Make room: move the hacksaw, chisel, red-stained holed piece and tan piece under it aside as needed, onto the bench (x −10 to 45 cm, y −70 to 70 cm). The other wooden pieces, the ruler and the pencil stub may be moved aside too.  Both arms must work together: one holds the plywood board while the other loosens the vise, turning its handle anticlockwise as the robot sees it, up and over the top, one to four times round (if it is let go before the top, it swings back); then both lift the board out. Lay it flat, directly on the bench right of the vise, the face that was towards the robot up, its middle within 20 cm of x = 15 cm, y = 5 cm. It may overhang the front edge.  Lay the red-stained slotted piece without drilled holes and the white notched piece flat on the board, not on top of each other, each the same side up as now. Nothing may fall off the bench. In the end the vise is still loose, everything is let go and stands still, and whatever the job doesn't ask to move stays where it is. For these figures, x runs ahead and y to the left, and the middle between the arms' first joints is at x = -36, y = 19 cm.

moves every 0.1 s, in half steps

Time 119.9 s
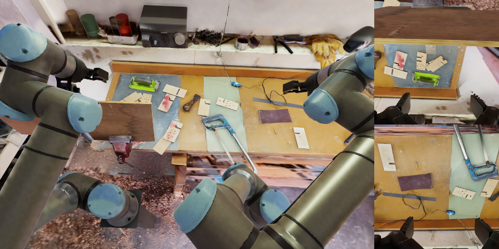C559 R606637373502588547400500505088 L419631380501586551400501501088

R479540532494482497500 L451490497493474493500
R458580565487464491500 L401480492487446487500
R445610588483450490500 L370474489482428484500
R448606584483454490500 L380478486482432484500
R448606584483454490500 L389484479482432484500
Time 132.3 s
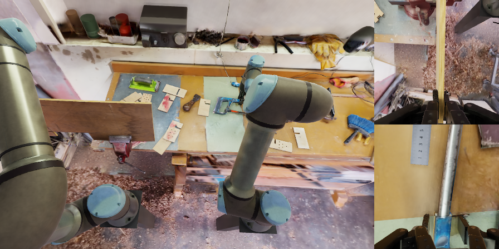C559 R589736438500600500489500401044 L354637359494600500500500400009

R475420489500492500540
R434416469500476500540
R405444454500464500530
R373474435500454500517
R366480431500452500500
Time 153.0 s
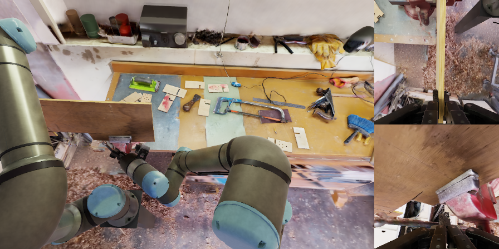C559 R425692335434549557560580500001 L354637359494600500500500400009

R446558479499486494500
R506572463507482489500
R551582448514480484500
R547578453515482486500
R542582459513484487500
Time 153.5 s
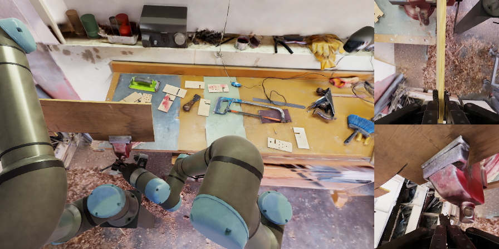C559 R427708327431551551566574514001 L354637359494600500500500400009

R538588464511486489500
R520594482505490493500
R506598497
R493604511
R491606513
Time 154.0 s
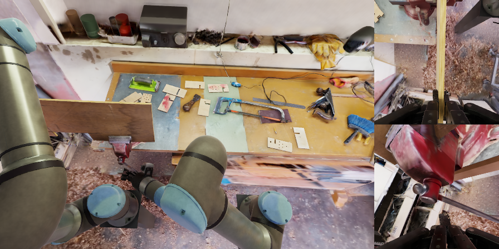C559 R430727325430552549567571520001 L354637359494600500500500400009

R495570509
R498530504
hold
hold
hold
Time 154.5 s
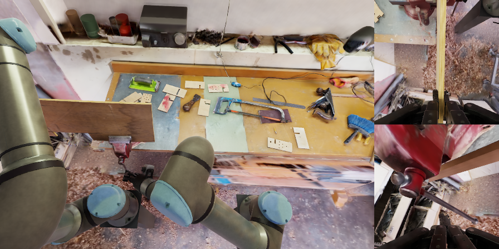C559 R430736326430552549567571520001 L354637359494600500500500400009

hold
hold
hold
hold
R464524522
R428546544
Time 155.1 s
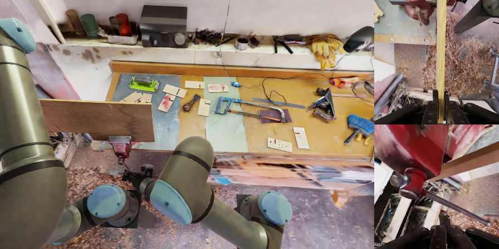C559 R426738328430552549567571520001 L354637359494600500500500400009

R424550546
R453538531
R526530513498508502500
R579534508498514504500
R627518501497520508500
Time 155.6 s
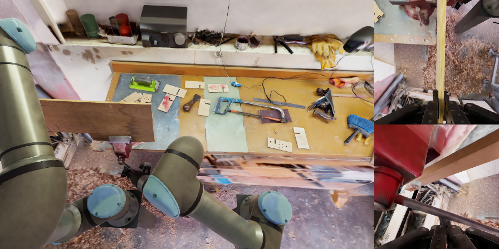C559 R425745333432551552567572517001 L354637359494600500500500400009

R629502501497520508500
R629468501497520508500
R625448501497520508500
R607408503497518510500
R591388503497516510500
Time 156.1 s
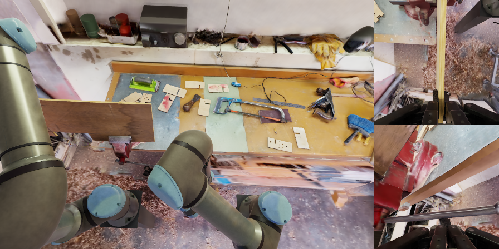C559 R454735333437548561563578504001 L354637359494600500500500400009

R553362507499512508500
R529354509498508504500
R483348510498504504500
R458354506
R416376503
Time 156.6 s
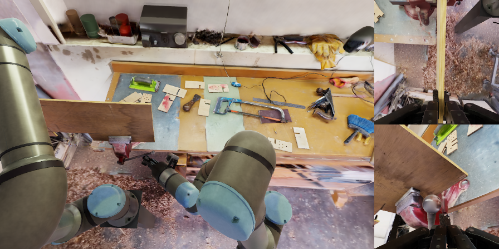C559 R456706335438547563561580500001 L354637359494600500500500400009

R394392501498498500500
R369432497494494501500
R361458498492490501500
R361504498490488501500
R365526498490486501500
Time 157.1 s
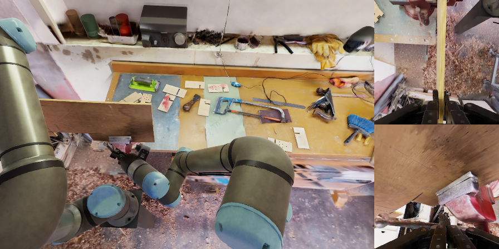C559 R426691335435549557560580500001 L354637359494600500500500400009

R442482502469516495500
R511418505449544491500
R565368507438566488500
R559372506441562490500
R559374506438562488500
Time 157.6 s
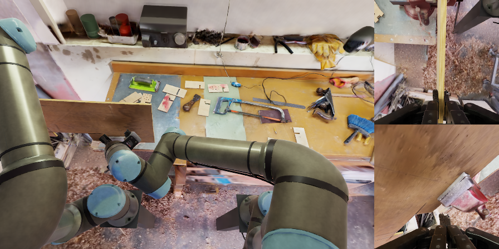C559 R429673336459575551557565450001 L354637359494600500500500400009

R561368508436564488500
R561370508436564488500
R559374508440562488500
R557376510440562488500
R558372512438564488500
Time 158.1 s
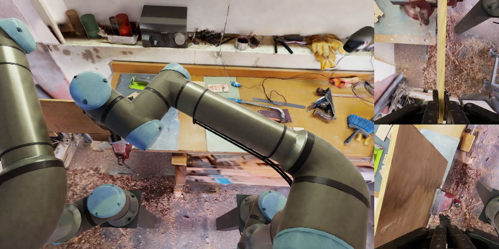C559 R442647338484595526528529409001 L354637359494600500500500400009

R546398535449552489540
R532418555461540492540
R510454599479522494540
R499468627488514497540
R494490595496504500540
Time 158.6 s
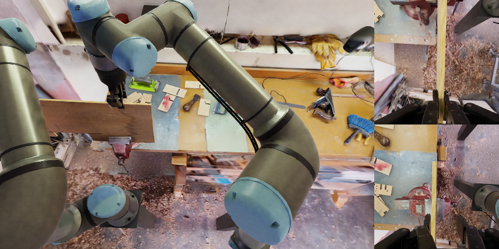C559 R448630353494600501501501400040 L354637359494600500500500400009

R496496541498500500540
R498504500500500500535
R498500500500500500522
R498502500500500500508
hold
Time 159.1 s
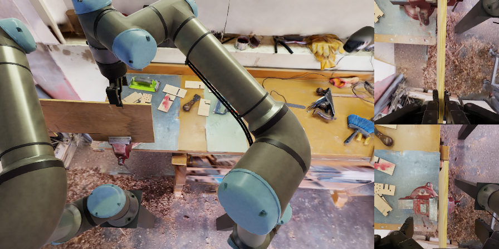C559 R448629358494600500500500400088 L354637359494600500500500400009

hold
hold
R497538494500502500473
R495576488500504500473
R497582490500504500460
R498556496500502500464
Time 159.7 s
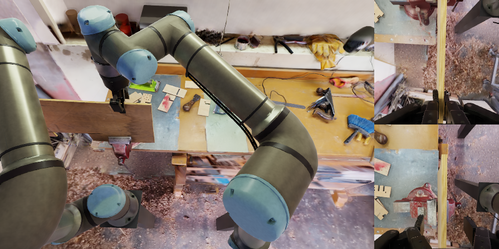C559 R447640357494600500499500400054 L354637359494600500500500400009

R500526500500500500460
R500514500500500500460
R500502500502500500464
R500500500502500500479
R500500498500500500491
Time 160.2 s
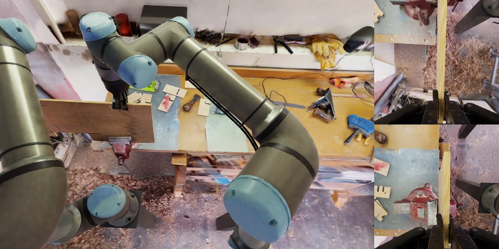C559 R447643357494600501499501400008 L354637359494600500500500400009

R500500498500500500492
R500500498500500500492
R500500500500500500492
hold
R500480500 L500480500
R500460500 L500462500
R500430500 L500430500
R500418502 L500418500
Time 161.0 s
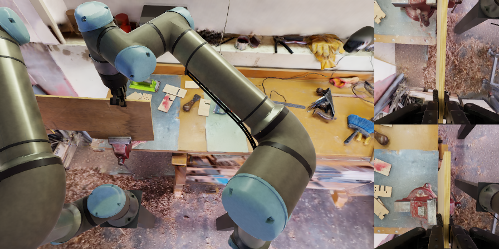C559 R447635357494600500499500400008 L354629358494600500500500400009

R508406503 L508406501
R517408504 L516410502
R553436509498500500492 L553440505498498498492
R582462512496498498492 L581468508496498498492
R626492517492498497492 L624502511492498497492
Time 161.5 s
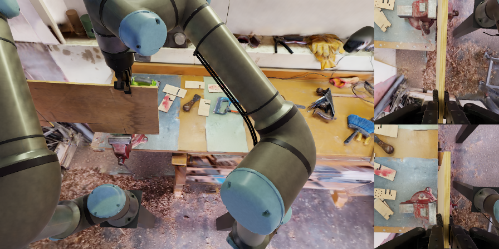C559 R455621358495600499499499400008 L362615359495600499501499400009

R645498519492498497492 L642510513492498497492
R661508520490498497492 L658522514490498497492
R659508520492498497492 L658520514492498497492
R655508520492498497492 L652520512492498497492
R649508519492498497492 L648518511492498497492
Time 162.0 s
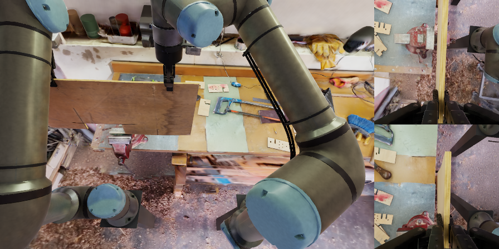C559 R492622363497600491501491400008 L399619363497600492503492400009

R651508519492498497492 L650520511490498497492
R655508520492498497492 L654520512490498497492
R653508520492498497492 L652520512492498497492
R649508519492498497492 L648520513492498497492
R651510519492498497492 L650520513492500497492
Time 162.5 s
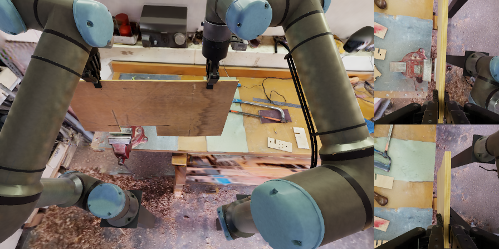C559 R522624367500599485502485401008 L429623365499599485504486401009

R655510520492498497492 L654522514490498497492
R659510520492498497492 L658522514490498497492
R659510520492498497492 L658520514490498497492
R653512518492498497492 L652520512492500497492
R645514519490500497492 L644522513492498497492
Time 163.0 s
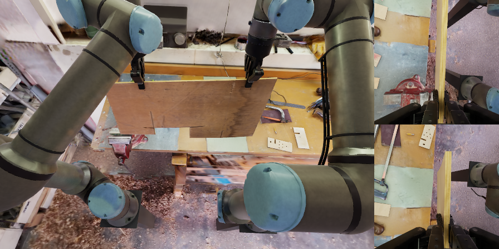C559 R557626371502598478503478402008 L464627369502598478504478403009

R623534519486500497492 L620540518486500497492
R607554523482500498492 L605558523482500498492
R569584523476500498492 L569584527476502498492
R547600525472502499492 L545600529472502501492
R523622524466504500492 L522620534466504502492
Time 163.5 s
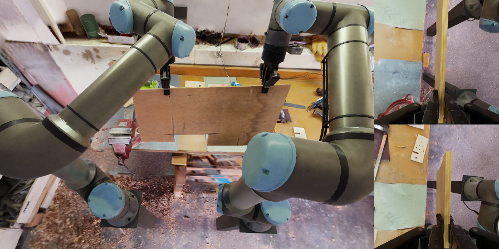C559 R578640376503593463503463407008 L485642374503593464504464407009

R519632526466506500492 L518630536464504500492
R515638527464506500492 L514636537464504500492
R515638527464504500492 L514636537464504500492
R515632527464504500492 L514632537464504500492
R515626525466504500492 L512628537466504500492
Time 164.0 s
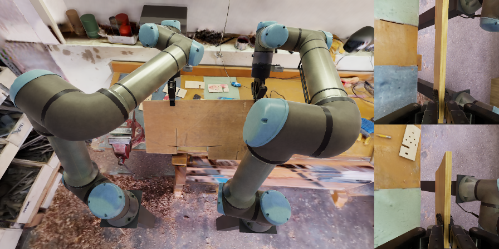C559 R582673382501578437499437422008 L489674383501578437500437422009

R515626525466504500492 L512626537466504500492
R515630525466504500492 L514628537466504500492
R512618521468502499492 L511618529468502501492
R510602517472502501492 L508604523472502501492
R505584510478502500492 L505584512476500500492
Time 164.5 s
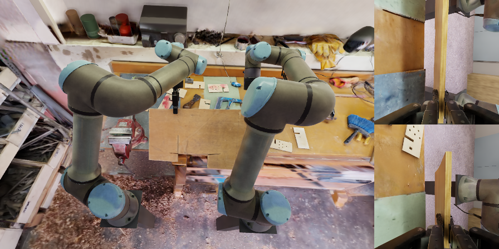C559 R584699387499560420498420440008 L491700390499560420499420440009

R503578506480500500492 L503578506480500500492
R503558510488500499492 L501556506488500499492
R502542518 L499542514
R503534526502500500492 L500536522
R501540530 L499540526502500500492
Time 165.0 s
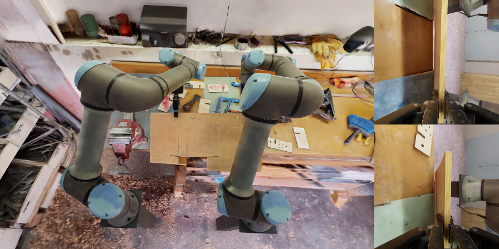C559 R585710389499554416498416446008 L491711392499555416498416445009

R501548532506500501492 L499546528506500499492
R501550532508500501492 L499550532510500499492
R503556530512500501492 L499556532512500501492
R503558528510498501490 L501558530510500501490
R502556524510498501487 L500556524510500501488
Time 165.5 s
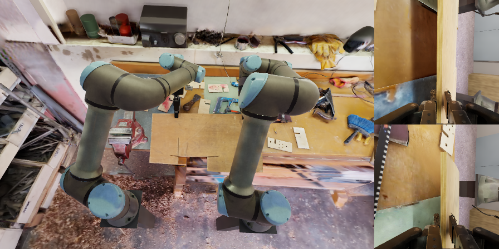C559 R585723397499560420498420440016 L492723399500560420498420440015

R502552520508500501485 L500554520508500501487
R502542516508500499483 L499544514508500501485
R501538512506500499481 L499540510506500501484
R501522506504500500509 L499524508504500502512
R500514502502500500509 L499512508502500500512
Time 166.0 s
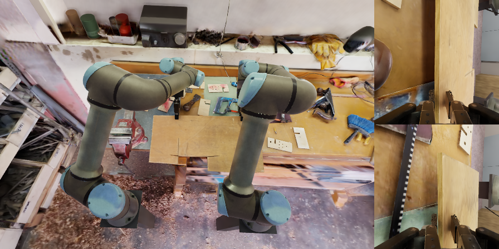C559 R585731400499564423498423436022 L492731402499564423499423436020

R501504510500500502508 L497502514500502500512
R502502520500500500507 L498502522500500500508
R502500524 L498500524
R502500520 L500498522
R501488526 L501486526
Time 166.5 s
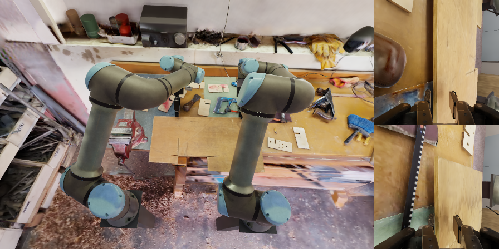C559 R585731403499564423498423436030 L492730406499564423499423436030

R502476534 L499478532
R501480526 L498482524
R501492510 L499494510
hold
hold
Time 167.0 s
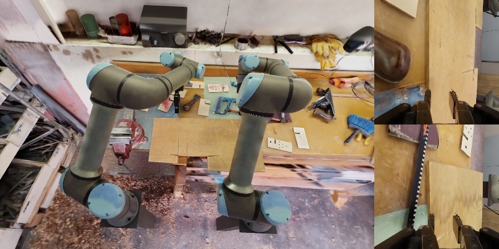C559 R585728407499564423498423436030 L492727410499564423499423436030

R545494483511524489540 L484490522522470514540
R591488468520548478540 L468478543543438530540
R628478455529568469540 L454464559558414540540
R628478457529568469540 L454462559558414540540
R628478455531568467531 L450462561562412540529
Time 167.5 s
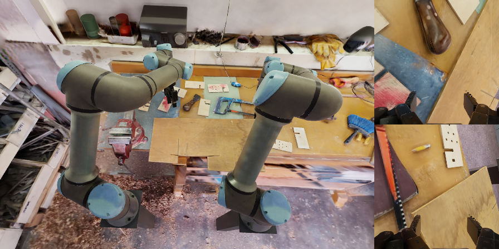C559 R606725399484578439459439432075 L484723420512588454550455427078

R628478457529568467519 L448462564565408542516
R634476454531570467506 L448460564564408540500
R638476454531572467500 L452462561560412540500
R638476454531572467500 L470474537539446524500
R634478456529570467500 L488488515515476510500
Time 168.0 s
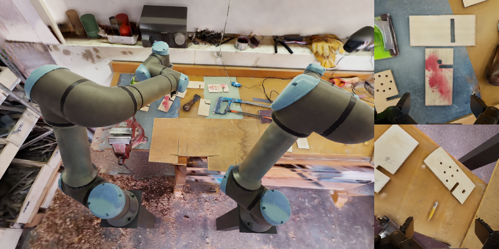C559 R634721390481592467418467454088 L474716433499600500592500462088

R632478454529568467500
R632478454531568467500
R630478454531568469500
R630478456529568469500
R583484471518542480500
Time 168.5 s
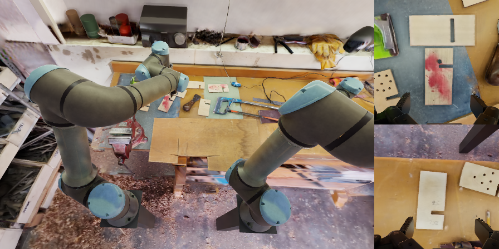C559 R663716380496600497400496500088 L474716432500600500593500462088

R537492486507518491500
hold
hold
hold
hold
R501544490 L507542513
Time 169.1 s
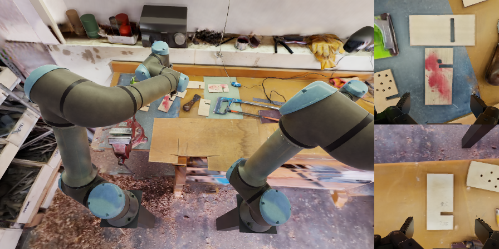C559 R668716379500600500400500508088 L474716433500600500593500462088

R502588478 L515584525
R500618478 L512614521
R499612490 L505610508
R498580498 L500582498
R498554498 L500556498
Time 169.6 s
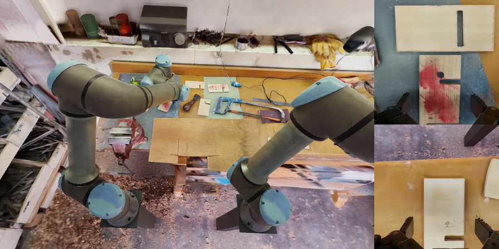C559 R668737376500600500400500508088 L476736436500600500593500462088

R498522498 L500524498
R498512500 L500514498
R498504500500500500460 L500506498500500500460
R498504500500500500460 L500504498500500500460
R498502500500500500460 L500504498500500500460
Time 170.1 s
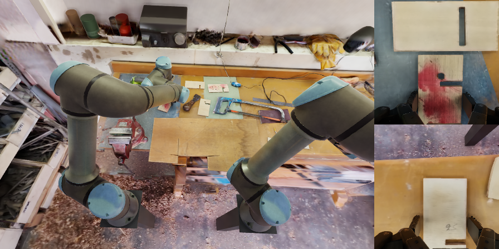C559 R668738376500600500400500508066 L476738436500600500593500462066

R498502498500500500460 L500502498500500500460
R498498498500500500460 L500502498500500500460
R498498498500500500460 L500502498500500500460
R498498498500500500460 L500502498500500500460
hold
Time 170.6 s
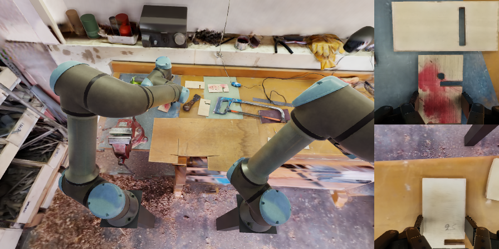C559 R668738376500600500400500508061 L476738436500600500593500462064

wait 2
R496468500 L499468494
R494434501 L501436488
R464426502 L501428456
R438444502 L505448429
R394476503 L504476385
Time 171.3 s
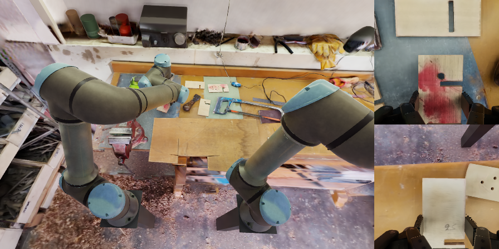C559 R662728376500600500400500508061 L476729429500600500593500462064

R375490501 L508488364
R360500502 L508496346
R361498502 L508498346
R360500502 L505500357
R359500500 L506502365
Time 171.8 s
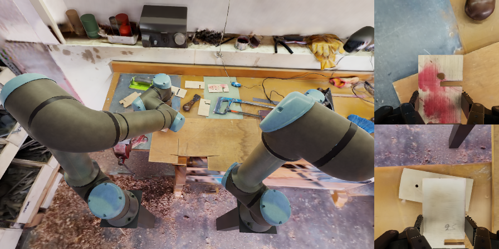C559 R629727376500600500400500508061 L477728393500600500593500462064

R360500502 L506524399
R361498502 L504544425
R365504502 L502546466
R371508501 L500534484
R403530500 L502516500500500500514
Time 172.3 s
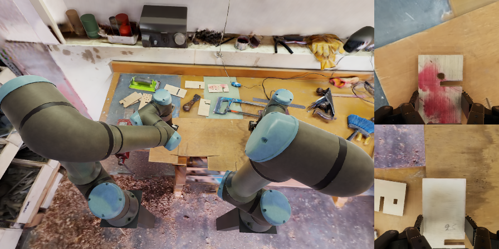C559 R599728377500600501400500508061 L478735381500600500593500462064

R432550501 L500508500500500500514
R470552499 L500500500500500500514
R486536499 L500500500500500500508
R500516498498500500514
R500508498498500500514
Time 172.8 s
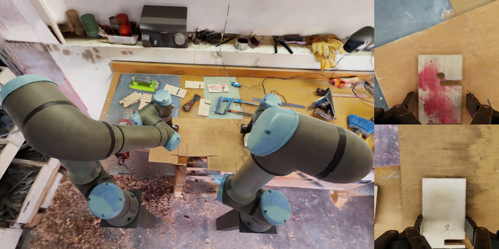C559 R593735376500600500400500508063 L478736381500600500593500462077

R500502500500500500514
R500500502500500500511
hold
hold
hold
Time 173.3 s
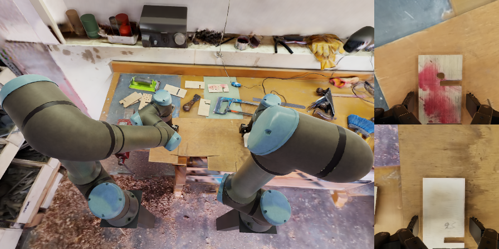C559 R593736376500600500400500508075 L478736381500600500593500462077

hold
R500466500 L500466500
R500430500 L500430500
R500386502502500500513 L502384502500500500511
R500372502502500500513 L502370502500500500511
R500380502502500500513 L502378502502500500510
